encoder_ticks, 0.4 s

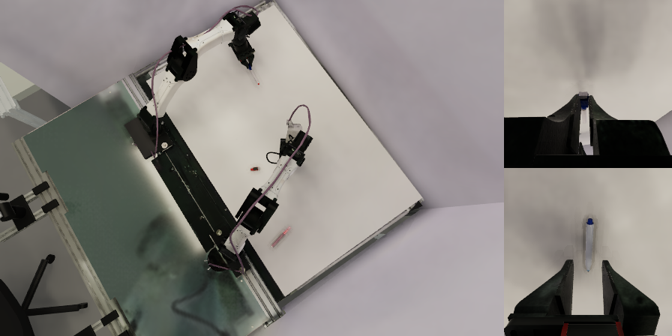R joints 23 121 93 -44 -9 -29, 407 -120 49, 21 27 -94, -81 59 -1, 36. L joints 8 142 127 -69 5 -76, 497 330 50, 11 -6 -99, 99 -10 12, 13. Camera 129 -266 1318, 10 15 -98, 84 -55 0
2315,3430,3108,1547,1942,1716,36,2141,3659,3492,1258,2099,1185,13

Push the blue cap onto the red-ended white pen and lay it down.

2316,3432,3110,1541,1943,1722,36,2142,3686,3465,1247,2059,1187,0
